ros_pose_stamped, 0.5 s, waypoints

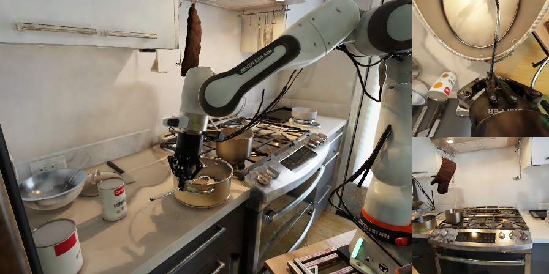R 239 536 111, -16 22 -96, -80 -60 0, 10. Camera -367 687 481, 89 -33 -33, -34 -94 1
pose: {position: {x: 0.2385, y: 0.5358, z: 0.1113}, orientation: {x: -0.887, y: 0.442, z: 0.123, w: 0.063}}
gripper: {position: 0.0096}

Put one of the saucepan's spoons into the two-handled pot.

pose: {position: {x: 0.2381, y: 0.5341, z: 0.1126}, orientation: {x: -0.887, y: 0.442, z: 0.119, w: 0.064}}
gripper: {position: 0.0000}
